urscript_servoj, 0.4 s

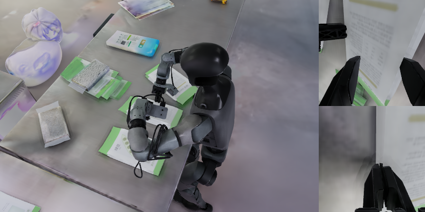R joints -63 -51 51 20 -49 -66 25, 247 -69 16, -7 57 -82, -4 82 57, 0. L joints -84 64 -76 -19 9 -17 -55, 240 29 76, 7 -45 -89, -16 87 -46, 48. Camera -53 554 950, 25 -53 -81, -91 -42 0
servoj([-1.0983, -0.8934, 0.8976, 0.3569, -0.8494, -1.1579, 0.4344]) # right
rq_move(255) # right
servoj([-1.4665, 1.1240, -1.3199, -0.3286, 0.1539, -0.2996, -0.9521]) # left
rq_move(105) # left

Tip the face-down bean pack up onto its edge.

servoj([-1.1345, -0.8169, 0.8519, 0.4329, -0.9940, -1.2357, 0.1907]) # right
servoj([-1.6128, 1.0242, -1.2900, -0.3202, -0.0033, -0.2493, -1.1080]) # left
rq_move(113) # left
